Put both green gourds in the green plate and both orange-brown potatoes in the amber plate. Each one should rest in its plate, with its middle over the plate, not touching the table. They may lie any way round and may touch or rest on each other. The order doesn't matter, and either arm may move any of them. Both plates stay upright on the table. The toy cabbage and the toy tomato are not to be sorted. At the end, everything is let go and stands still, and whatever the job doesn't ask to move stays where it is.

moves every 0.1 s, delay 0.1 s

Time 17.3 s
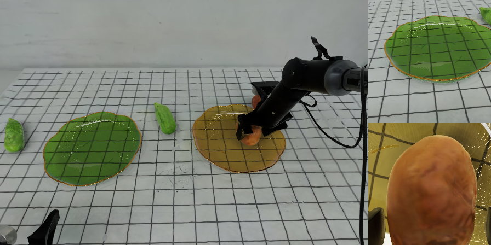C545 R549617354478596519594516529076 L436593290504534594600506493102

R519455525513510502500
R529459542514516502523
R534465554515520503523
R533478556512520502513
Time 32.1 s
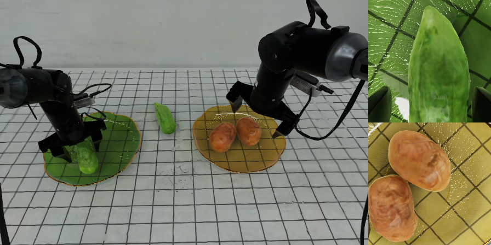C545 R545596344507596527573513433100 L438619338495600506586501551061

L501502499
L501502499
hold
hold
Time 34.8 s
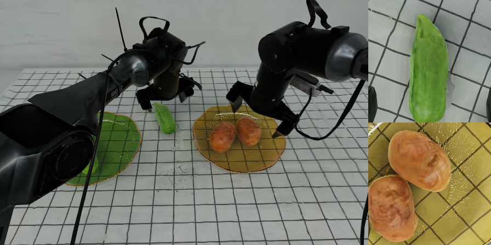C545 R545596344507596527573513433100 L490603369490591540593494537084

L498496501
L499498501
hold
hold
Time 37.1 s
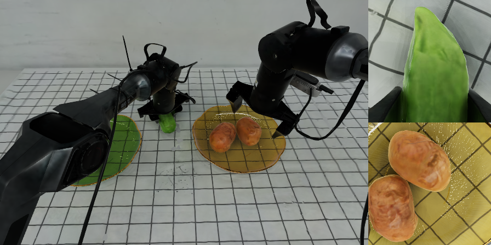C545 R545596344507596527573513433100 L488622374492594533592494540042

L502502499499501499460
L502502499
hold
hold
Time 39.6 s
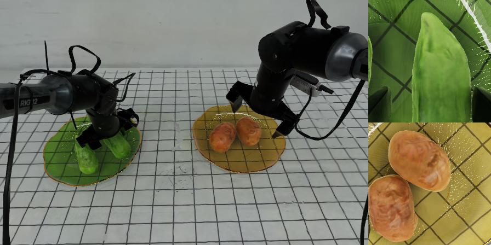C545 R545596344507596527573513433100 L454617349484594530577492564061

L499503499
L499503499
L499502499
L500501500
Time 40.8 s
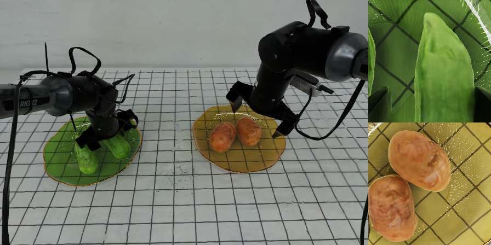C545 R545596344507596527573513433100 L453617348484594531577492564061

L490454488504498499540
L484454484499496500540
L479461480495495501527
L479464480494495501508
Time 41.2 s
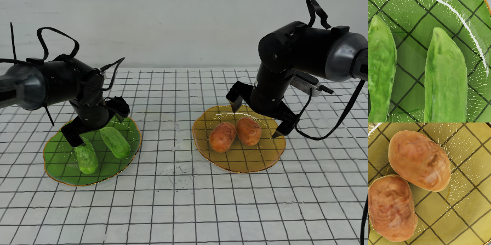C545 R545596344507596527573513433100 L450604346484592534575489565097

L485472485496496500500
L489478489497497500500
L495486493
L498490496
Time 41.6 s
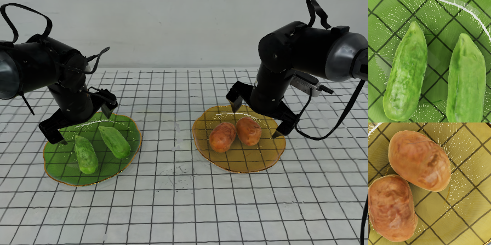C545 R545596344507596527573513433100 L445597341481594529572493569101

L500492498
L500492499
L500492499
L500492499
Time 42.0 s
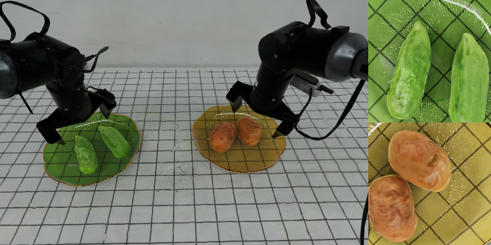C545 R545596344507596527573513433100 L445597341481594528572494569101

L500494499
L500497499
hold
hold
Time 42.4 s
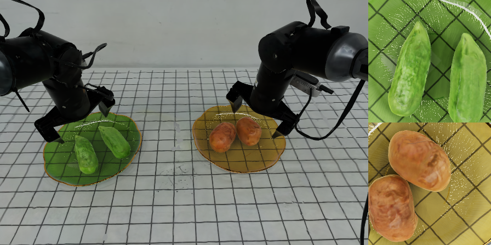C545 R545596344507596527573513433100 L445595340481594528572493569101

hold
hold
hold
hold
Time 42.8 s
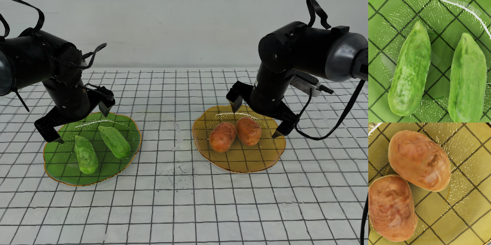C545 R545596344507596527573513433100 L445595340481594528572493569101

hold
hold
hold
hold
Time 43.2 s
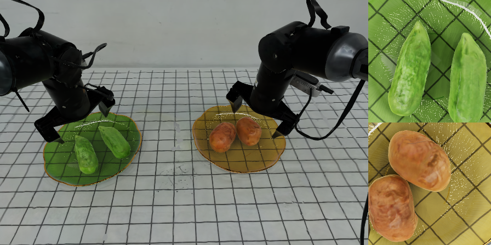C545 R545596344507596527573513433100 L445595340481594528572493569101

hold
hold
hold
hold
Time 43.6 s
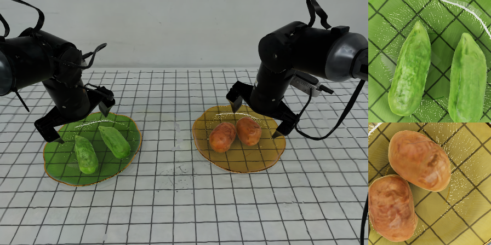C545 R545596344507596527573513433100 L445595340481594528572493569101

done
